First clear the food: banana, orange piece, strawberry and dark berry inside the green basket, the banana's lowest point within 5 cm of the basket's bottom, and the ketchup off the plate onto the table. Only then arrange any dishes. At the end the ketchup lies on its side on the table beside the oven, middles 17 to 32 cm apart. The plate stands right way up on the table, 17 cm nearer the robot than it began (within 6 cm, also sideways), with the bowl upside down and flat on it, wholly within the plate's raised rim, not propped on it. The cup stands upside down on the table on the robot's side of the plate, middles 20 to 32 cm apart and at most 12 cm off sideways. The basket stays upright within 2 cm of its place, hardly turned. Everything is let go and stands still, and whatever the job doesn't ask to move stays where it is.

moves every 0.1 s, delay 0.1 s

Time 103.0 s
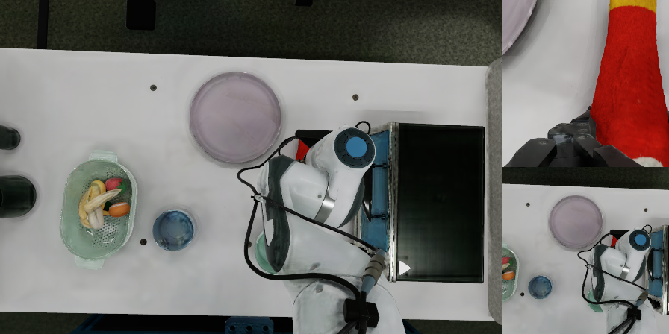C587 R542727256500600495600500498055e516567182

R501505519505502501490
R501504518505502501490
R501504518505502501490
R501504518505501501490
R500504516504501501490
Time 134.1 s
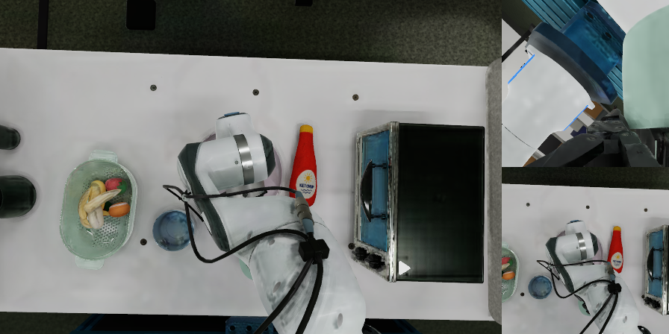C587 R510697189516534407564568536009e518581192

R505486492493492529491
R505487493493492529491
R505488493494493529491
R505489492494493529491
R505491492494493529491
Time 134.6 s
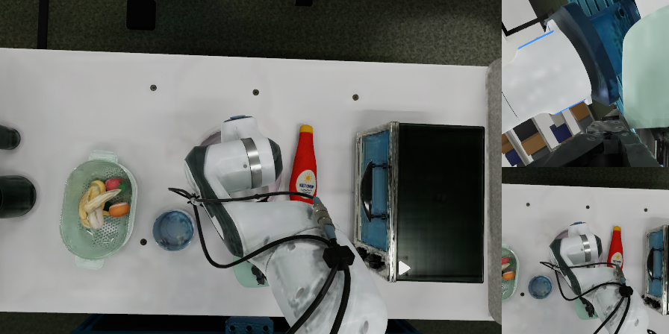C587 R511696186513533407535587535009e523580191

R505492492495492529491
R504494493495492529491
R503496493496492530491
R503499493496493530491
R503501494496493530491
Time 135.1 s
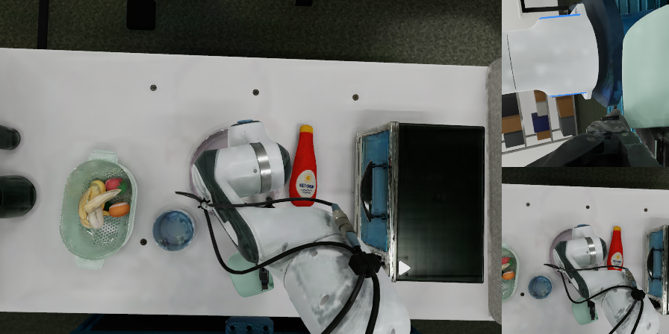C587 R512695183510532406500595532008e527580189

R502503494497493530491
R501505494497493530491
R500507495497493531491
R500508495497493531491
R500510495497494531491
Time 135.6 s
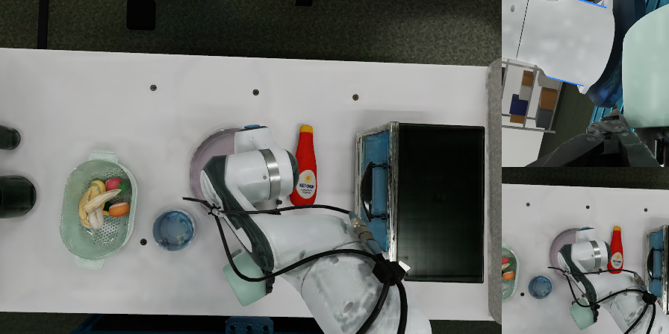C587 R514697181507533406466590528008e532580187

R500511495497494531491
R499512496497494531491
R499512496497494531491
R498513497498494531491
R498514497498494532491
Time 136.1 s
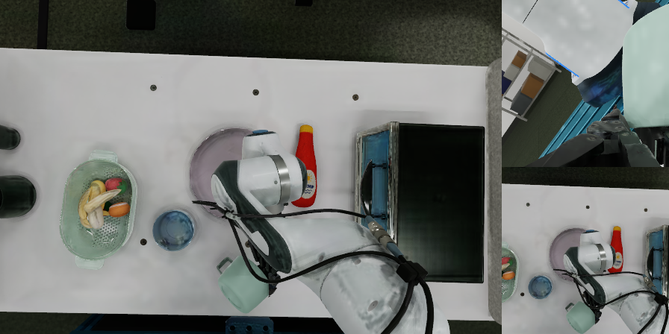C587 R515701179504532405436573523008e538583186

R498516498498494532491
R498517498498494532491
R497519498499494531491
R496521499499494531491
R496522500499494531491
